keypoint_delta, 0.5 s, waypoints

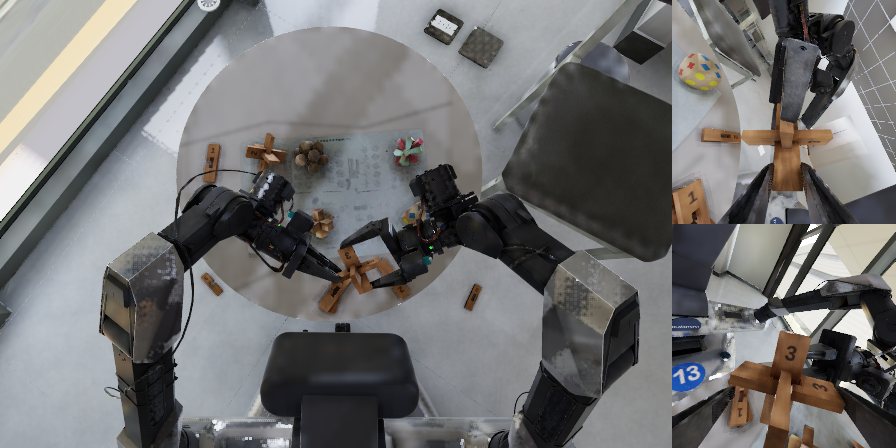R 31 573 15, -86 38 -34, -50 -53 68, 94. L -14 574 0, 86 16 -48, -5 -91 -40, 25. Camera 1161, -2 99 15, 100 2 0

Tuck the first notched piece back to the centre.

R504502496501502497497498504 L499501500502522509499477489
